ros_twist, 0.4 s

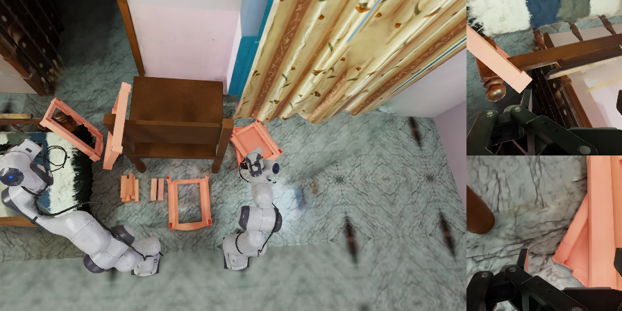R 575 -375 173, 42 37 -82, 58 -81 -7, 88. L 482 749 710, 64 38 -67, -18 92 35, 88. Camera -3 -4 1913, 33 -15 -93, -5 -99 14

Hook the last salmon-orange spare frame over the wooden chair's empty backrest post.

right_twist: {linear: {x: 0.093, y: -0.069, z: -0.097}, angular: {x: -0.18, y: 0.08, z: -0.13}}
right_gripper: {position: 0.088}
left_twist: {linear: {x: 0.000, y: 0.000, z: 0.000}, angular: {x: 0.00, y: 0.00, z: 0.00}}
left_gripper: {position: 0.088}
